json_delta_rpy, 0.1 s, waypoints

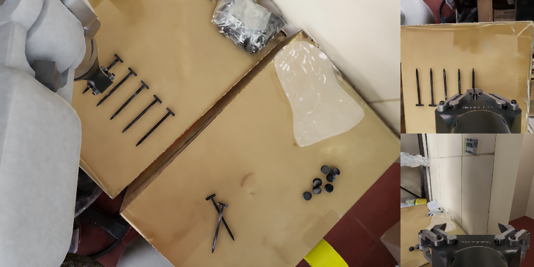R 420 -334 205, 93 27 -25, 27 -96 0, 102. L 656 234 17, -6 -9 -99, 71 70 -10, 3. Camera 596 150 729, -5 -12 -99, 1 -99 12

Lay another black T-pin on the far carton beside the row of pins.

{"left": {"position": {"x": 0.2, "y": -1.1, "z": -4.0}, "rotation": {"roll": -0.1, "pitch": -0.2, "yaw": 0.1}, "grip": 0.00}}
